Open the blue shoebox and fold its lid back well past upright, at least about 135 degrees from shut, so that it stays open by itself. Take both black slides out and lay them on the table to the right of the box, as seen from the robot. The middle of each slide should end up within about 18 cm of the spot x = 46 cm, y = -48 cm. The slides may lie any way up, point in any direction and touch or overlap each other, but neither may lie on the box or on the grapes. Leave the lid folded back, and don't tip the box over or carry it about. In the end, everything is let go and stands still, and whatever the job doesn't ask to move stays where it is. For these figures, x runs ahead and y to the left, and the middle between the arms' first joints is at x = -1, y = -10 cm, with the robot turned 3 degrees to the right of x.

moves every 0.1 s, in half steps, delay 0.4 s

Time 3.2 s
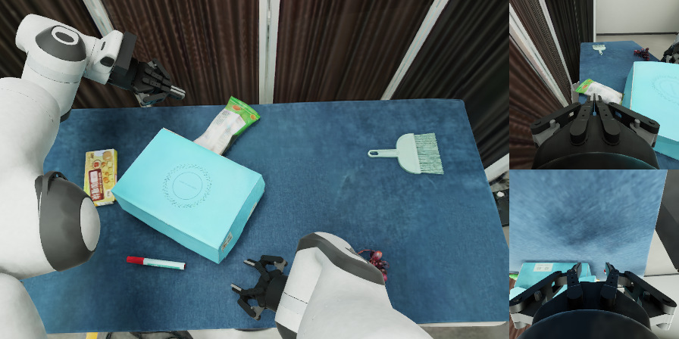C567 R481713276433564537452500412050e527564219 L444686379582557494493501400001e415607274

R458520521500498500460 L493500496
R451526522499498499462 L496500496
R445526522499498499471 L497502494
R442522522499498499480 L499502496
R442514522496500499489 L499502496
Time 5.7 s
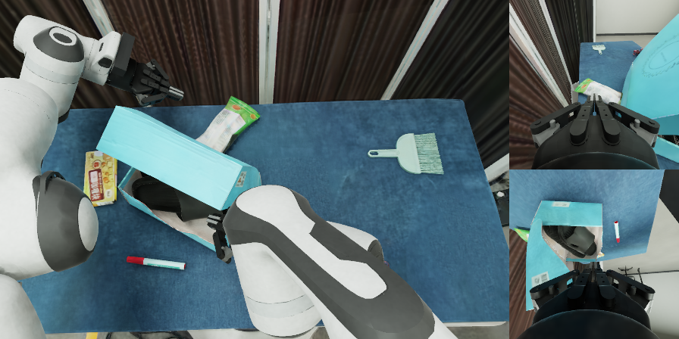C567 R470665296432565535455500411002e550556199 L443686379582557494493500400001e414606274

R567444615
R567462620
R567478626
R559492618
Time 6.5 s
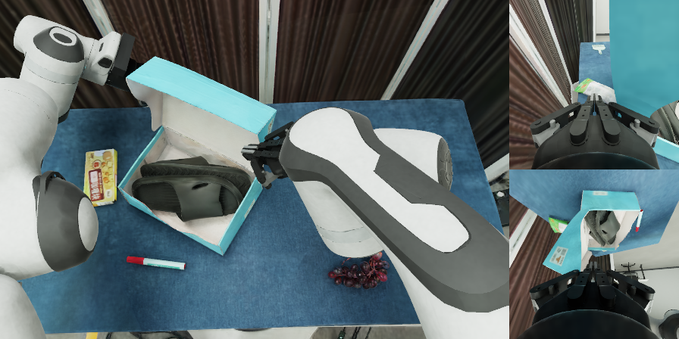C567 R488648324431562536454500411002e553557202 L443686378582557494493500400001e414606274

R563496480 L513530515
R551502444497500492499 L514546520
R534510407494500486499 L515562522
R496516371490500479499 L512572525
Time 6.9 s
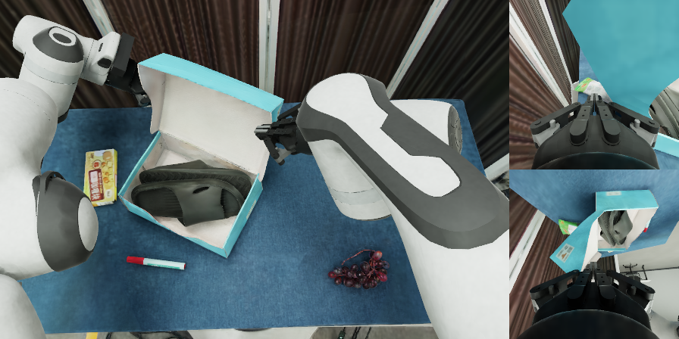C567 R493649333432563536453499412002e548558208 L443686379582557494493501400001e414606274

R466518351488502475499 L508576527
R454516352490504473499 L502576524
R457512364493504476499e529498400 L499574521
R474508389495506479499e520500413 L492570517
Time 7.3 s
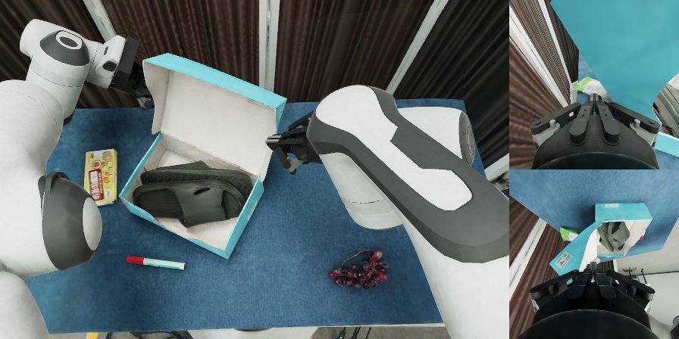C567 R498653327435568533454499411002e551557205 L444690378582557494493500400001e415608275

R490504412498508482499 L488566513
R508494449503508486499 L465550516
R517486477504508490499 L444534518
R523482497506508494499 L425516520504496499499
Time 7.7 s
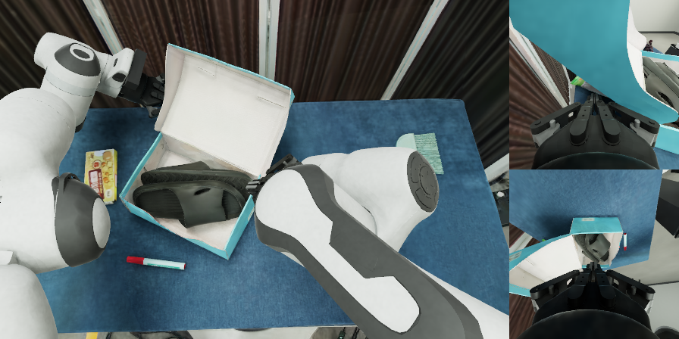C567 R487659306443578525456497410002e555556195 L445701378581558493492499400001e415614277

R524480504507508496499 L415502516
R521480504507508496499 L409468496502498507499
R518480504507506496499 L405440478500498517499
R513482501506504497499 L400410459502496527499
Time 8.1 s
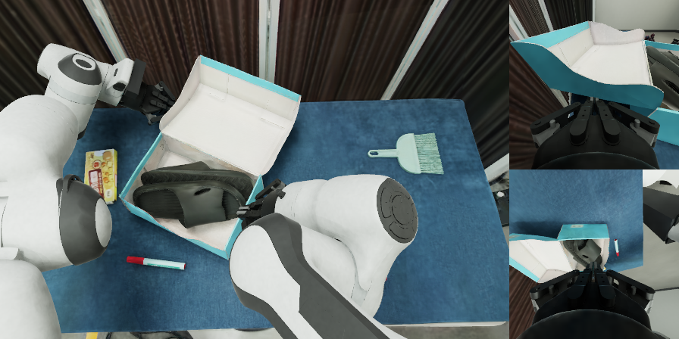C567 R484661297447582523456496410002e555556190 L441707378581558494493499400001e413618278

R507486498 L400384440501496531499
R504494499 L398372427501494534499
L400372420501492537499
L414390425501490534499
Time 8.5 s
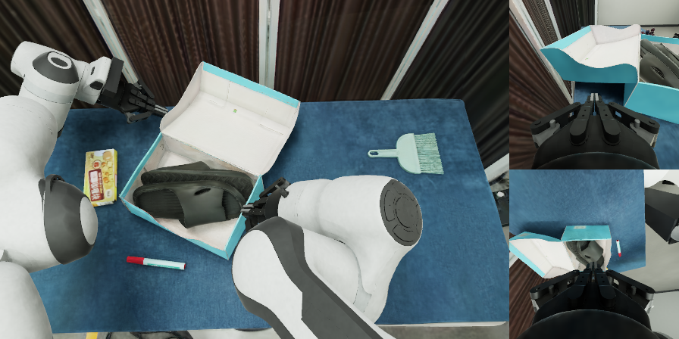C567 R486660298449582525454499411002e556556188 L427704378578563496495501400001e409615276

R500504503 L428408431499488530499
R500504503 L460446450499490518499
R499502504 L484480471497492511499
R499502504 L498504487497494506499
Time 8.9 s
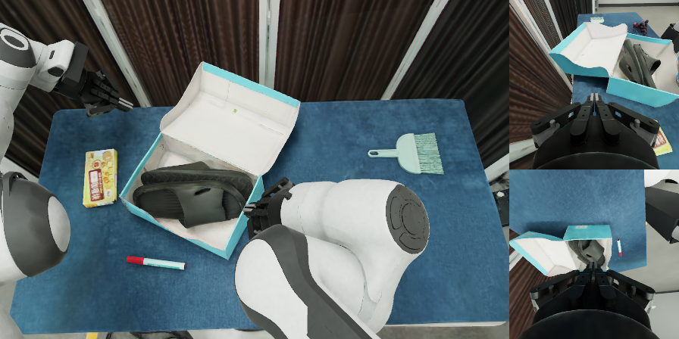C567 R487659298449582527453500412002e557557186 L410685371566575498496501400001e410597268

R499502504 L503516497496494504499
R499502504 L500516503497494503499
R499502504 L497512506499494504499
R499502504 L496506507499494504499
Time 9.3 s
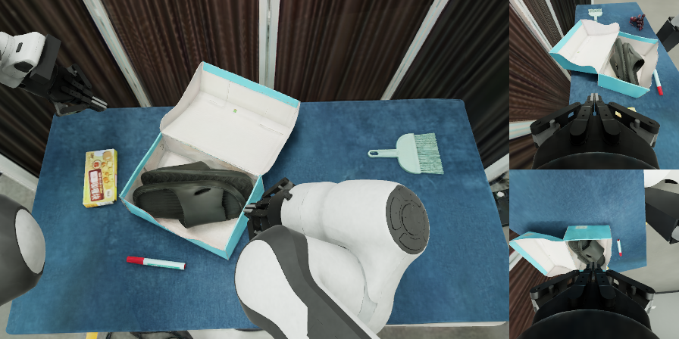C567 R487659297449582527453500412002e557557186 L403674363559581500497502400001e412585260

R499502504 L497502506
R499502504
hold
hold
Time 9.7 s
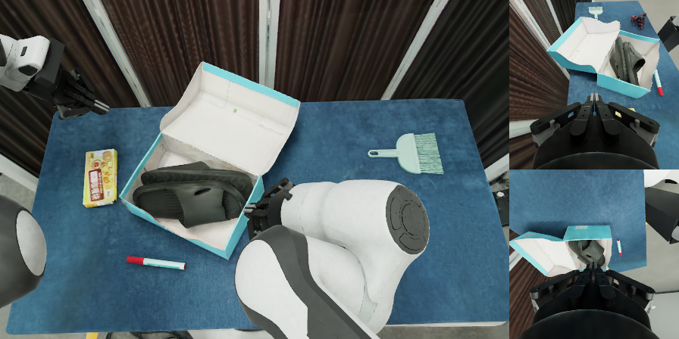C567 R487659297449582527453500412002e557557186 L403676363558581500499501400001e412584260

hold
hold
hold
hold
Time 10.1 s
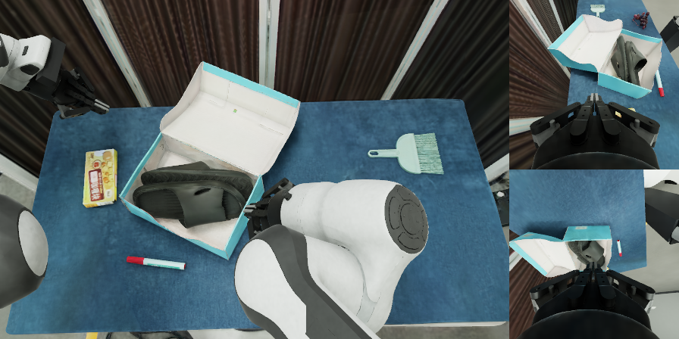C567 R487659298450582527453500412002e556557186 L403676363557582501501500400001e413584260

hold
hold
R479510513496494496540
R457522528493488493540
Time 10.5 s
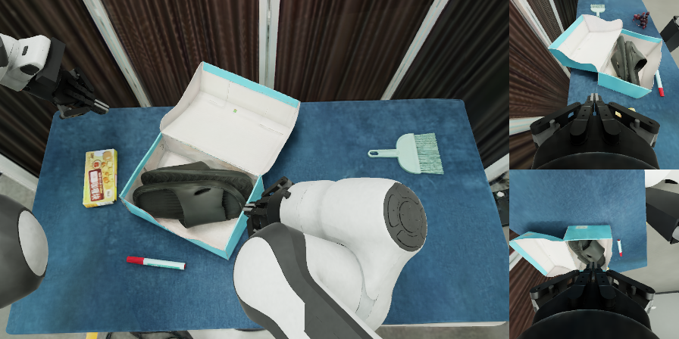C567 R487659298450582527453500412002e556556187 L403676363557582501501500400001e413584260

R420538551484480488540
R389554568477474483540
R366566584473470479540
R353574595470468476540
R350580600470468476540
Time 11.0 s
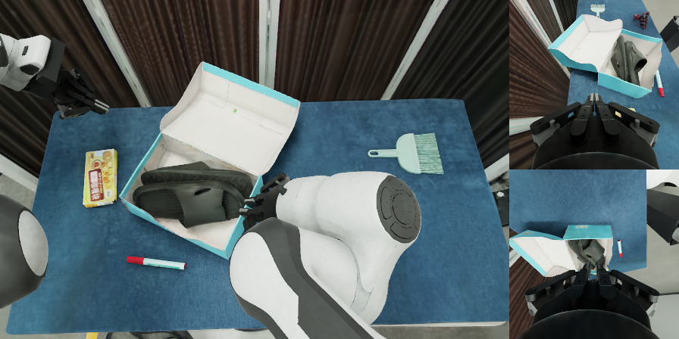C567 R485660300450583524456500410017e553556191 L403676363557582501501500400001e413584260

R350582603470468476539
R353588603471468475530
R356590600473468476521
R362592594474468478513
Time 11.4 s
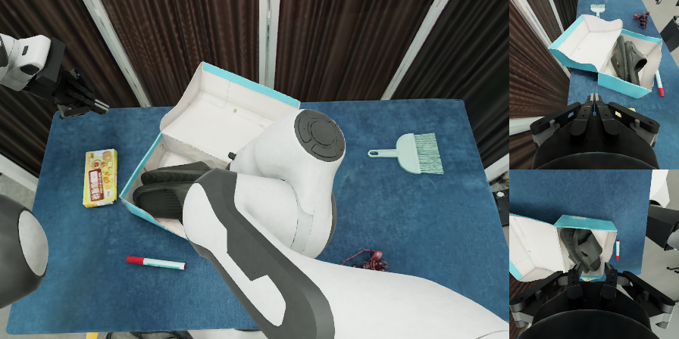C567 R469667309457590507470493405051e540559209 L403676363557582501501500400001e413584260

R369592590473470479500
R388578576478476482500
R404560568484480488500
R426526556493486493500
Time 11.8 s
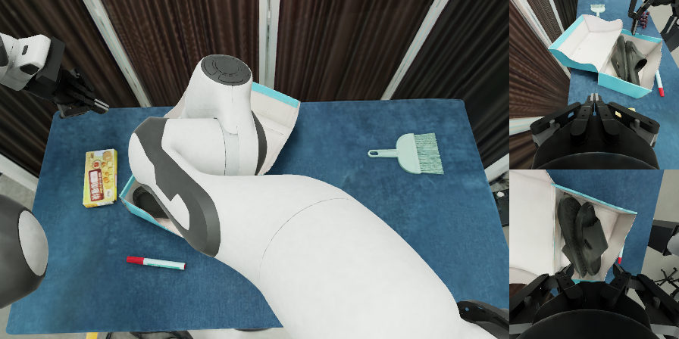C567 R451679322469594487485482403083e522573232 L403676363557582501501501400001e413584260

R450504535497492497500
R468492519
R479484507
R484484499
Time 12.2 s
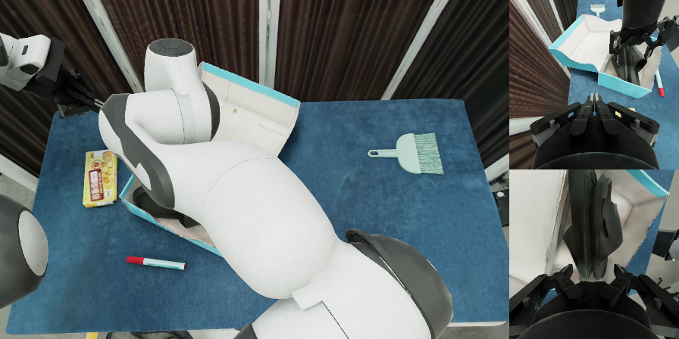C567 R439693330480594473495472404085e510594248 L403676363557582501501501400001e413584260

R489486497
R490490496
R493496496
R494500497
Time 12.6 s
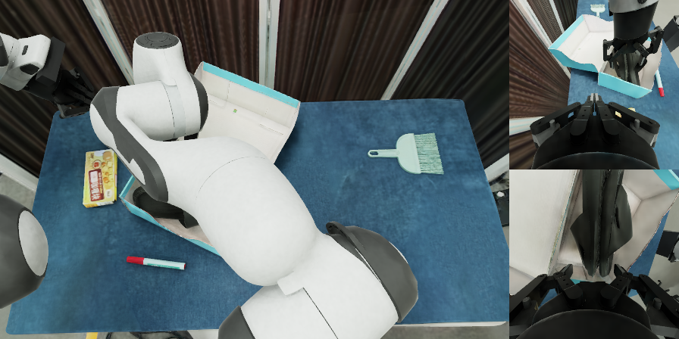C567 R435694334482595473497472404085e507602252 L403676363557582501501501400001e413584260

R497504497
hold
hold
hold
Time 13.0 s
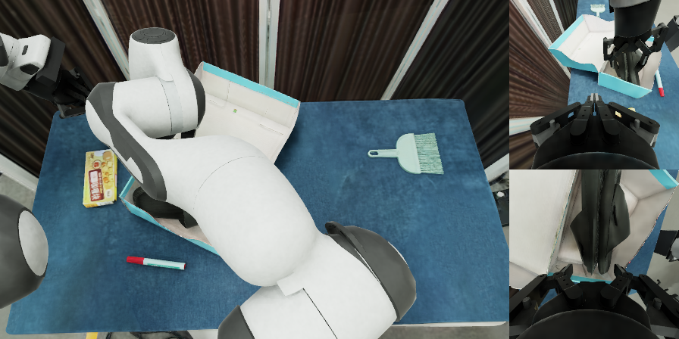C567 R434692334482594472497471404085e507603252 L403676363557582501501501400001e413584260

hold
hold
R500510492
R501522482499498501500
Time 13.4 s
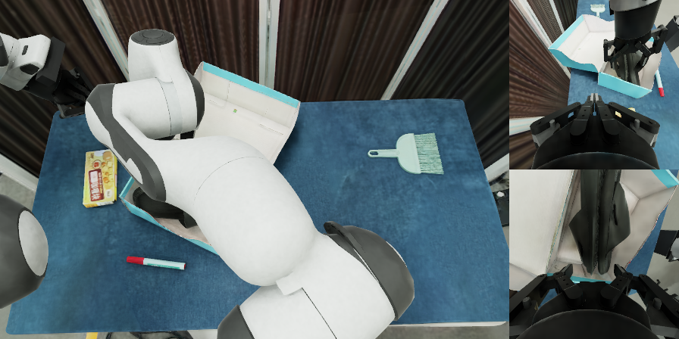C567 R433693334482594472497471404085e507603253 L403676363557582501501501400001e413584260

R500538477
R498550473
R495556476
R494558477
R494554480
R493550482
R494534486
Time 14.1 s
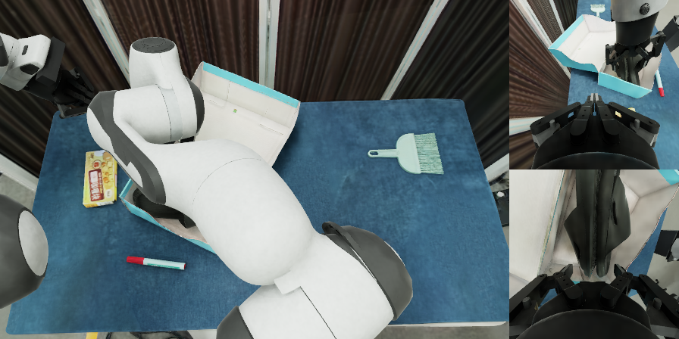C567 R433697331482594470497469405085e506604253 L403676363557582501501501400001e413584260

R496520490503496503500
R498510493503496503500
R499504496503496503500
R499504496503496503500
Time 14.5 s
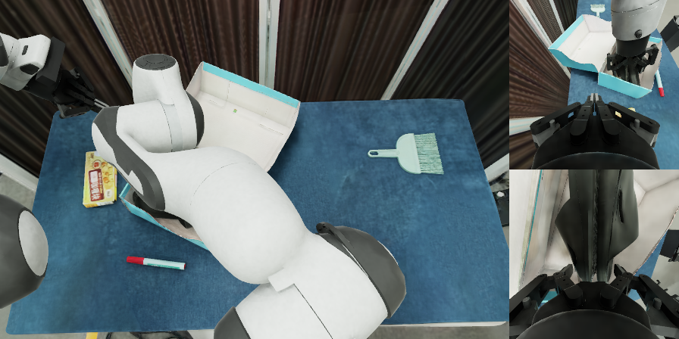C567 R432704329483594470496469405085e506605253 L403676363557582501501501400001e413584260

R499504496503496503500
R499504496
R501502496
R503500497
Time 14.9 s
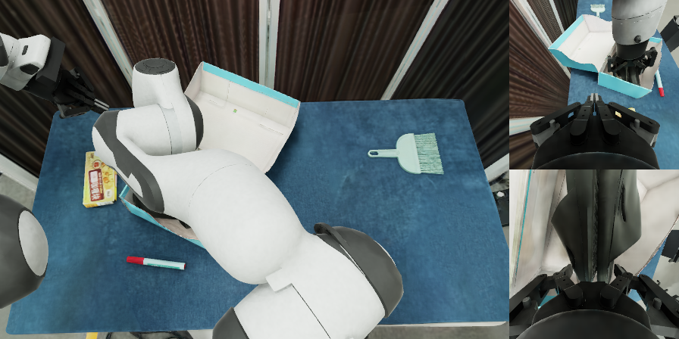C567 R432706328483594470497469405085e505606253 L403676363557582501501501400001e413584260

R503496497
R504494499
R504492499
R501492499
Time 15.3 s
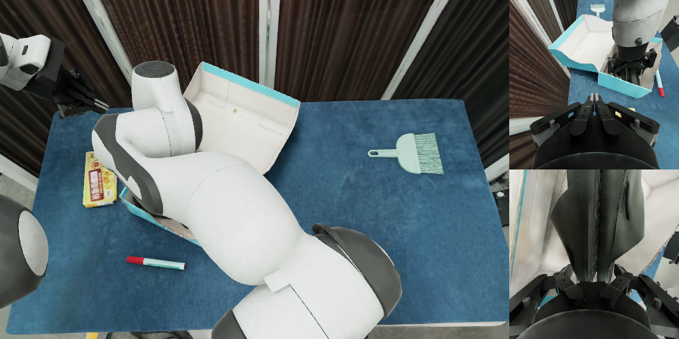C567 R431707328483594471499470405085e505606252 L403676363557582501501501400001e413584260

R501494499
R500498497
hold
hold
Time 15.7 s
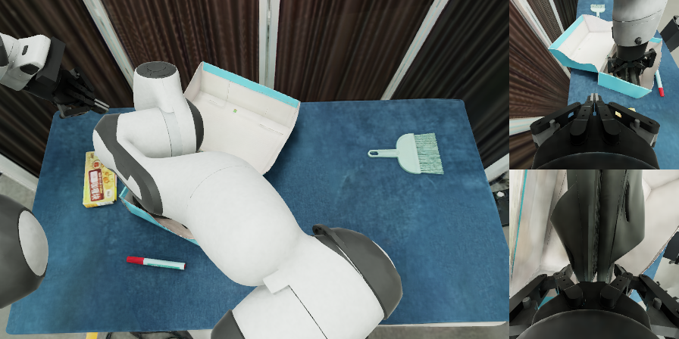C567 R432707328482594471499470404085e505605252 L403676363557582501501501400001e413584260

hold
R500502500500500500460
R500502500500500500460
R500502500500500500460
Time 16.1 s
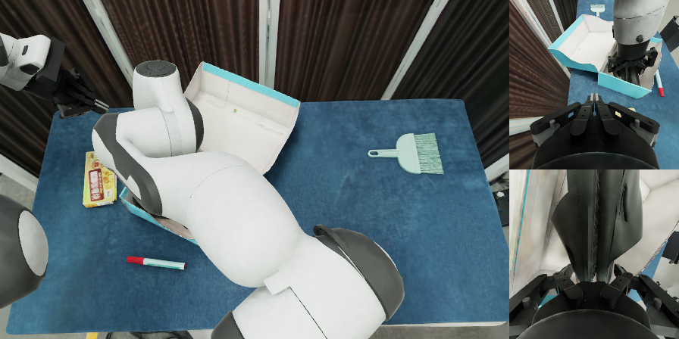C567 R432706328482594471499470404085e505604252 L403676363557582501501500400001e413584260

R500502500500500500460
R500502500500500500460
R500502503501500499460
R502502507503500500460
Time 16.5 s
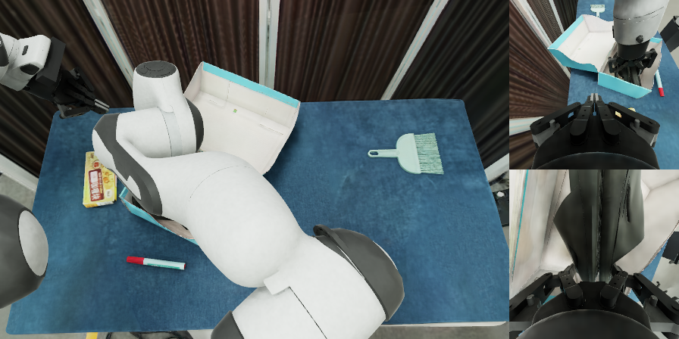C567 R432706328482594471498470404068e505604252 L403676363557582501501500400001e413584260

R502502507503500500460
R502502507503500500460
R500502506
R500502506
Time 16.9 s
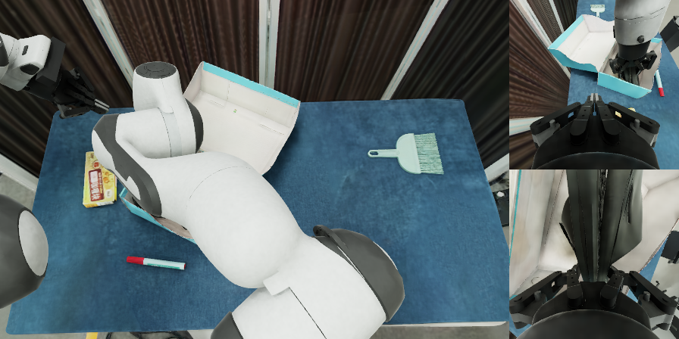C567 R432706327482594471498470405050e505604252 L403676363557582501501500400001e413584260

R500502506
R501502504
R501480504
R501458504
R501432501
R503408497
R503392491
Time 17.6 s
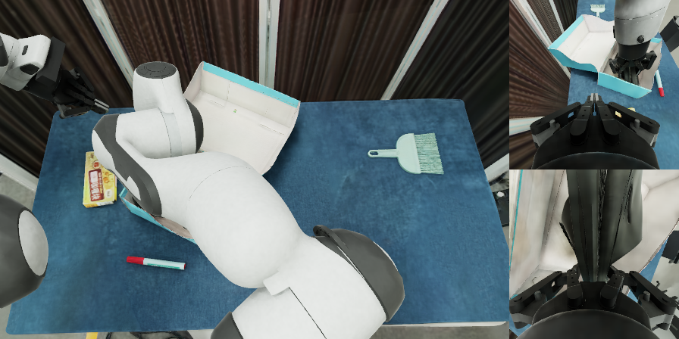C567 R432706327482594471498470405050e505604251 L403676363557582501501500400001e413584260

R504386484494498497490
R505412483493498496490
R505442483491500494490
R505468483493500493490
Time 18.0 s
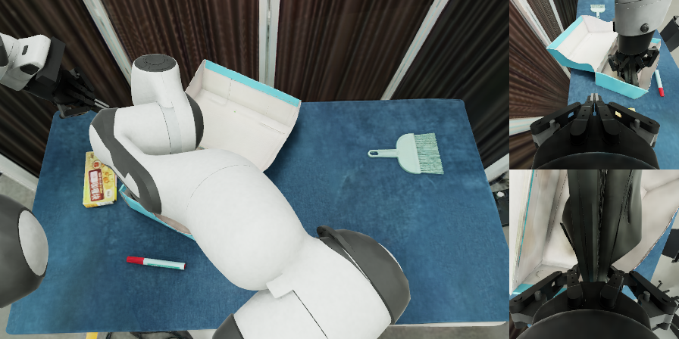C567 R431700330480594474498473404050e506602251 L403676363557582501501500400001e413584260

R504484484493502493490
R503488483493502493490
R503486483493502493490
R500486486494502494490
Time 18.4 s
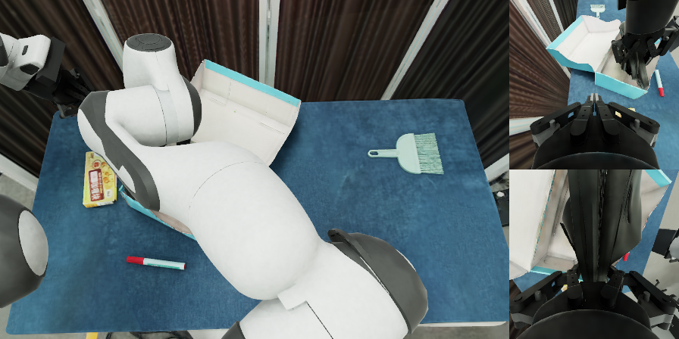C567 R431689330479594474500474404050e507597249 L403676363557582501501500400001e413584260

R500486492
R499490496
R500496497
hold
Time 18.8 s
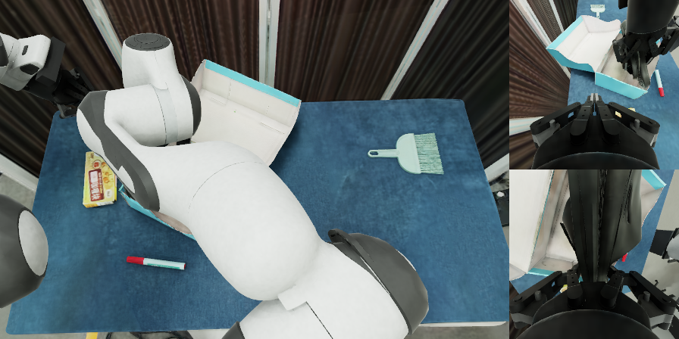C567 R432689329481594473499472404050e507597249 L403676363557582501501500400001e413584260

hold
hold
hold
R500472500
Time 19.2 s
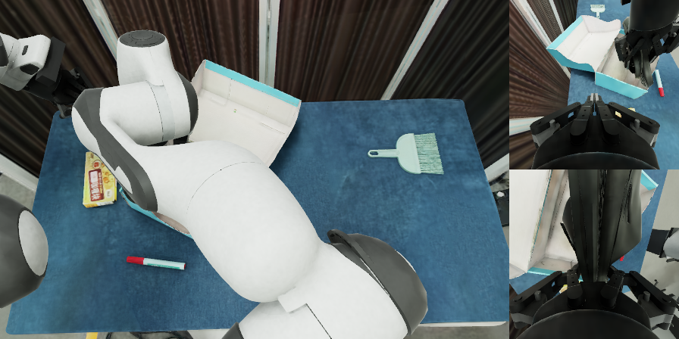C567 R432687328482594472498471404050e507597249 L403676363557582501501500400001e413584260

R500442500
R500394500
R503356500
R531342502
R561342503500504500490
R612392502500508500490
R649440502499512501490
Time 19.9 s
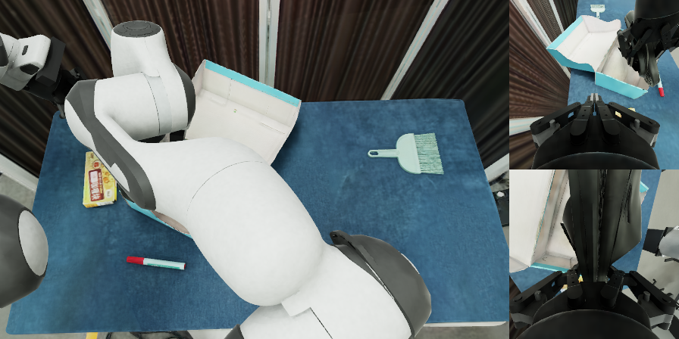C567 R431680328482594471498470405050e508595248 L403676363557582501501500400001e413584260

R675486494499512501490
R688512484497510503490
R688524478499510504490
R682524473501510504490
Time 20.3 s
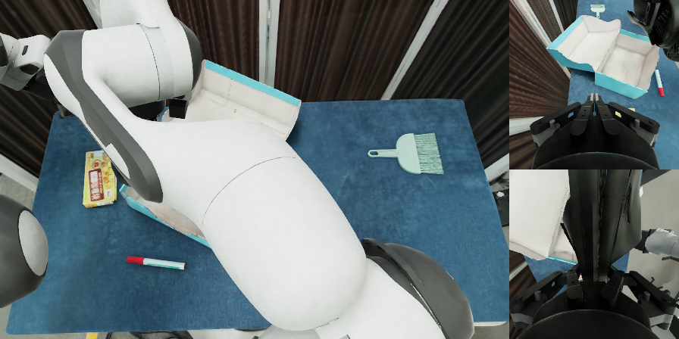C567 R439657329482595473496472404050e513587244 L403676363557582501501500400001e413584260

R676528473503508506490
R672530471506508506490
R669538474506508506490
R668546476506508506490
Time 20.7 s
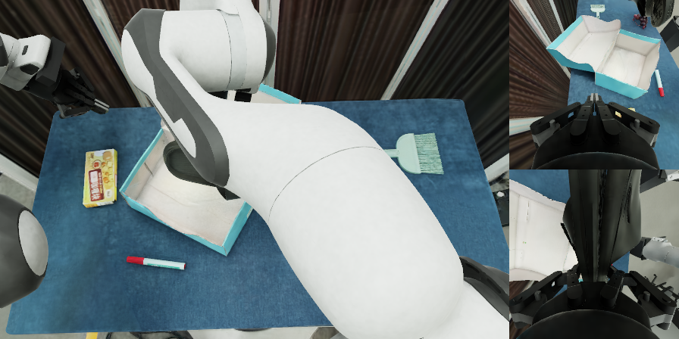C567 R467657331481594472487469406050e524577239 L403676363557582501501500400001e413584260

R665556479506508506490
R662564482506508506490
R658568483507508504490
R655570486506508503490
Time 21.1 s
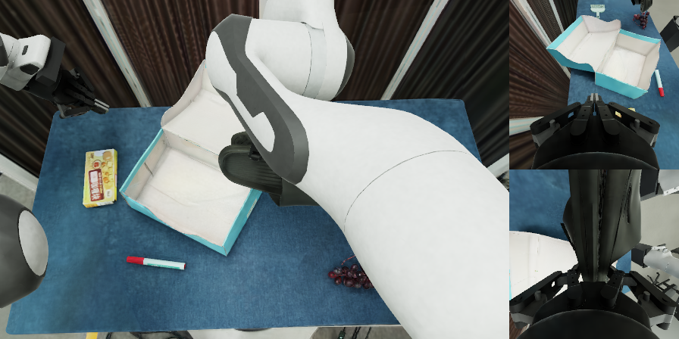C567 R494661329479594473481469407050e533570234 L403676363557582501501500400001e413584260

R654570487506508503490
R653568492507508504490e545500508
R654570496507508504490e546506516
R657574499506508503490
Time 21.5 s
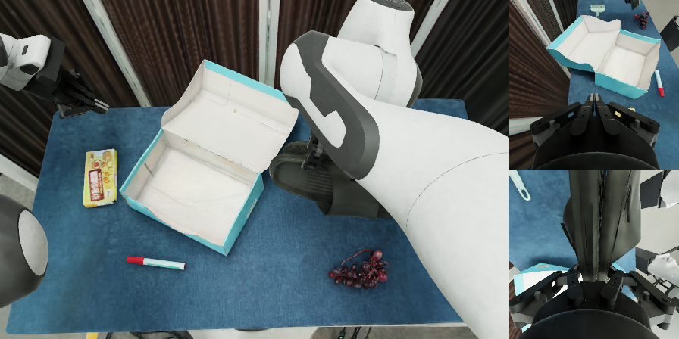C567 R519671328477594474475468409050e539568233 L403676363557582501501500400001e413584260

R634586502506506503490
R612596505506504500490
R565600507
R527600509
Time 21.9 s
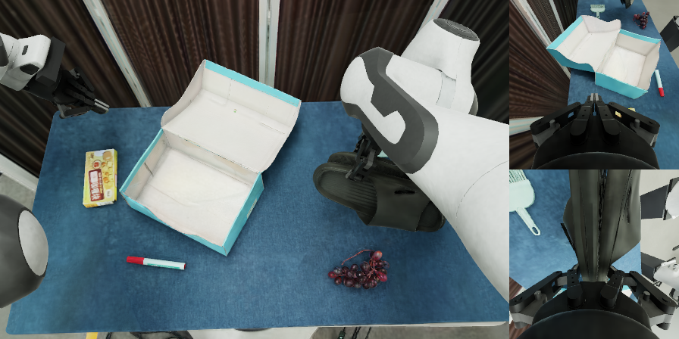C567 R544680326474594476469468410050e545568234 L403676363557582501501500400001e413584260

R502584513506498503490
R493568513506498506490
R493554513507498504490
R495546514507498504490
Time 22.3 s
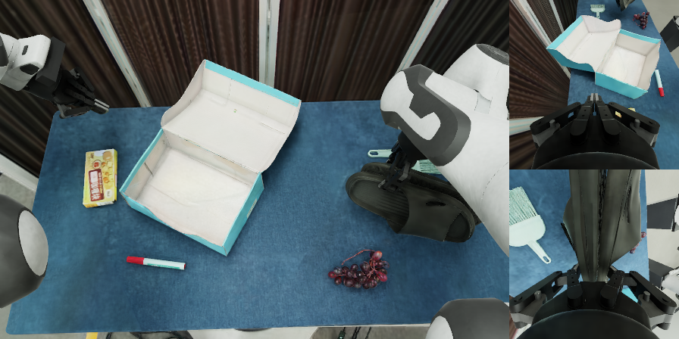C567 R562692325475594477465469412050e550571239 L403676363557582501501500400001e413584260

R496534513507498504490
R496524513507498504490
R496516513507498504490
R496512513507498504490
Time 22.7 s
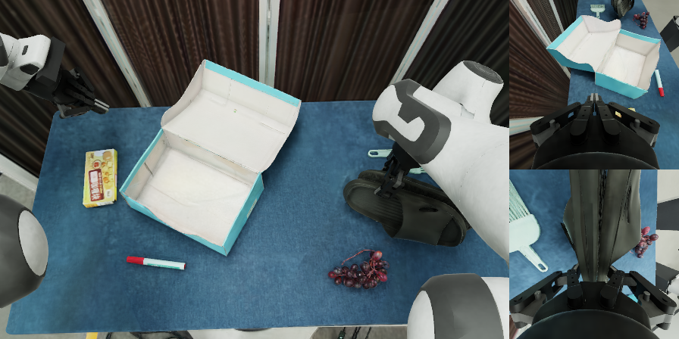C567 R562701325475594476465468412050e549575244 L403676363557582501501500400001e413584260

R496510513509498506490
R496510513509498506490
R497510509506498506490
R500510503
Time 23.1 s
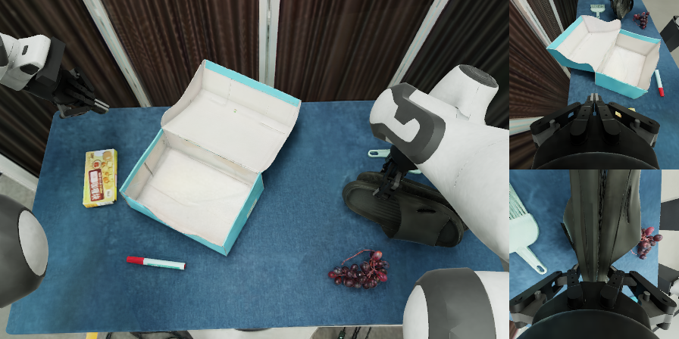C567 R562703325475594476465468412050e549576245 L403676363557582501501500400001e413584260

R501506499
hold
hold
hold
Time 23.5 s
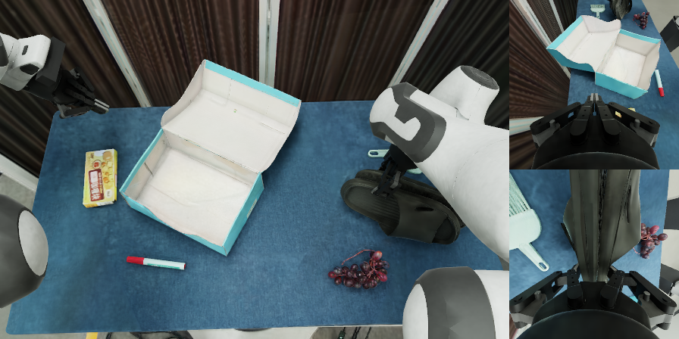C567 R561704326474594479466470411050e549576246 L403676363557582501501500400001e413584260

hold
hold
hold
hold
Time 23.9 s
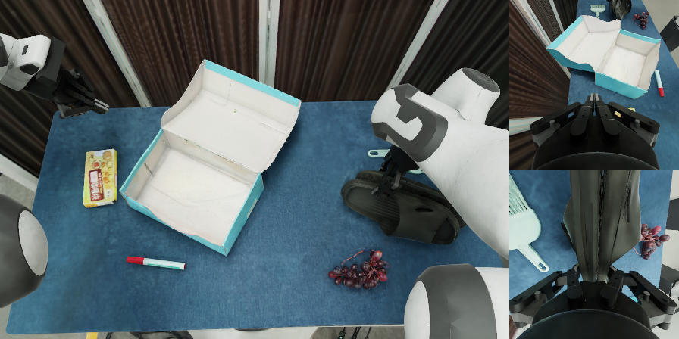C567 R561705326473594479467470410049e549576246 L403676363557582501501500400001e413584260

R500498500500502500536
R500498500500502500536
R500498500499502499536
R499498499499500499528
R500498497499500499520
R500500497499500499512
hold
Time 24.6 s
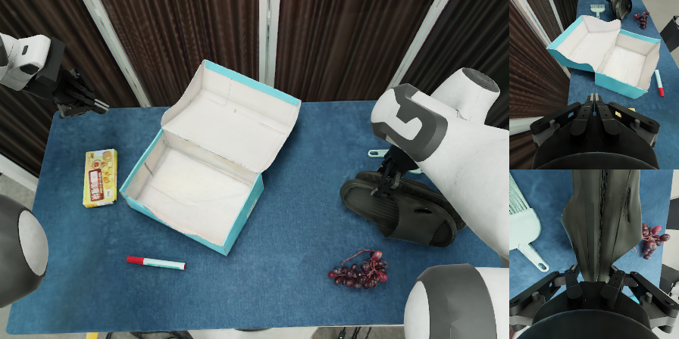C567 R561705327473594479467471410061e549576246 L403676363557582501501500400001e413584260

hold
hold
hold
hold
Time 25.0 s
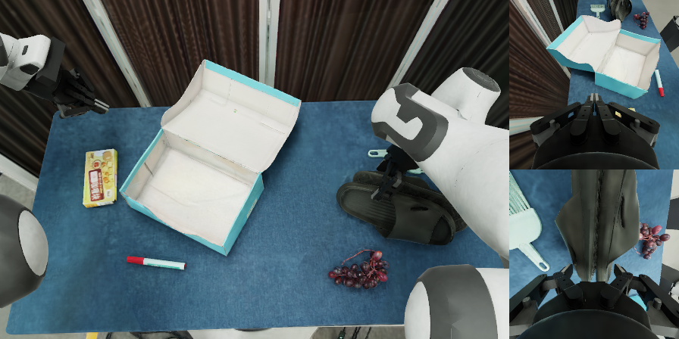C567 R561704327473594479467471410085e549576246 L403676363557582501501500400001e413584260

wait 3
R506478503
R513458507
R519428512
R524404518
R522382518
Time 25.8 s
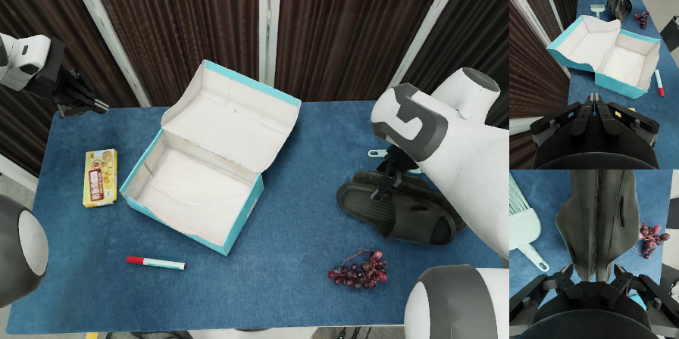C567 R561704327473594479466471411085e550576246 L403676363557582501501500400001e413584260

R519370515
R512378511
R509390508
R506430506
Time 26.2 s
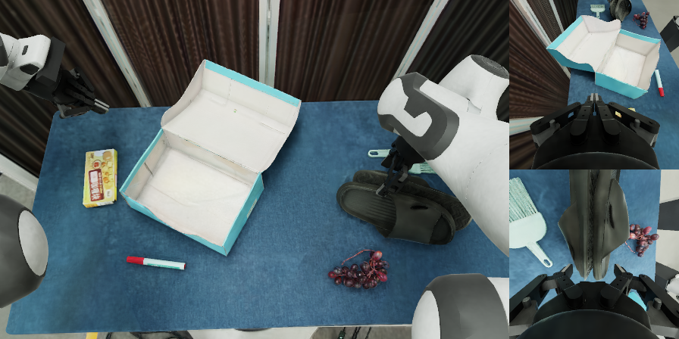C567 R563696327473594478467470411085e550574243 L403676363557582501501500400001e413584260

R507464504
R507490504
R507502504
R506504506
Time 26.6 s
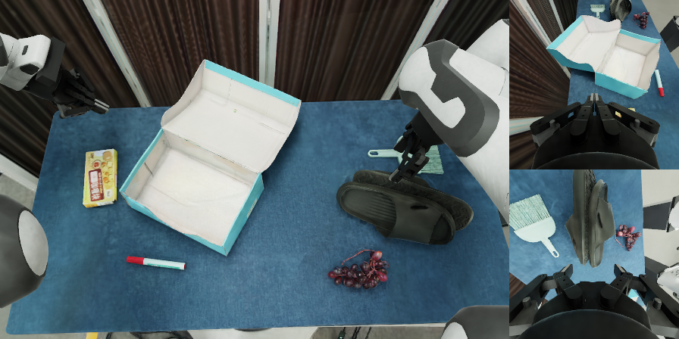C567 R564678328473594479467470411085e551569237 L403676363557582501501500400001e413584260

R506504506
R504504507
R504502507
R502502507
